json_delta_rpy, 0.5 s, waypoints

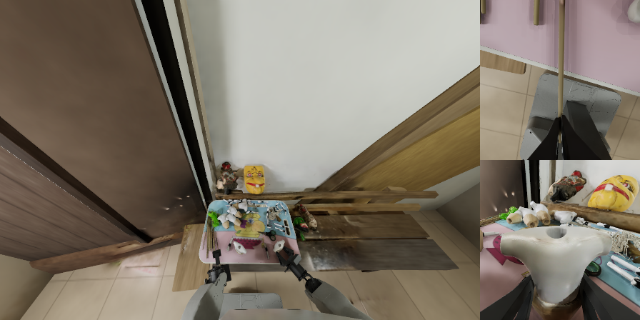R 354 -160 54, 78 63 -4, 63 -78 -1, 44. L 250 165 19, 18 5 -98, 26 -96 0, 3. Base. Camera 156 60 957, 72 0 -70, 0 -100 0

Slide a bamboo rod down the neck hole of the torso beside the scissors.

{"right": {"position": {"x": -1.0, "y": 0.6, "z": 0.1}, "rotation": {"roll": 0.1, "pitch": -0.2, "yaw": -0.2}, "grip": 0.41}, "left": {"position": {"x": -3.8, "y": -2.5, "z": 1.0}, "rotation": {"roll": 0.0, "pitch": 0.1, "yaw": 0.3}, "grip": 0.00}, "base": {"forward": -0.1, "left": 0.0, "turn_left": 0.0}}
